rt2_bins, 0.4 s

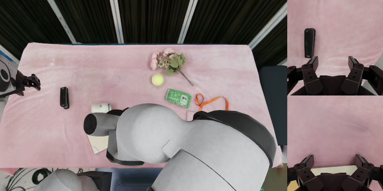R 319 47 11, 19 -38 -91, -90 -45 -1, 85. L 413 507 177, -1 5 -100, -43 90 5, 62. Camera 152 -16 868, 36 2 -93, 6 -100 0

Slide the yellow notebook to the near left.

0 113 143 127 133 131 109 0 128 128 128 128 128 128 69
